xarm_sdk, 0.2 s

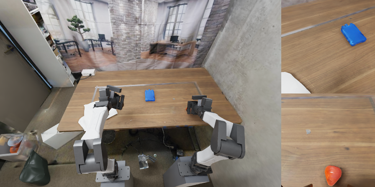R 378 -342 72, 79 1 -62, 0 -100 -2, 61. L 394 212 183, 71 -35 -61, -43 -90 2, 60. Camera -113 77 861, 66 -3 -75, -6 -100 -2
right.set_servo_cartesian([377.6, -342.4, 71.8, -178.5, -51.8, -1.1])
right.set_gripper_position(697)
left.set_servo_cartesian([394.1, 212.2, 182.9, 178.6, -52.2, -24.7])
left.set_gripper_position(685)

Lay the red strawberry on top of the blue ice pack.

right.set_servo_cartesian([375.6, -344.0, 67.0, -178.4, -50.8, -1.7])
right.set_gripper_position(688)
left.set_servo_cartesian([394.1, 212.1, 182.9, 178.6, -52.2, -24.7])
left.set_gripper_position(706)
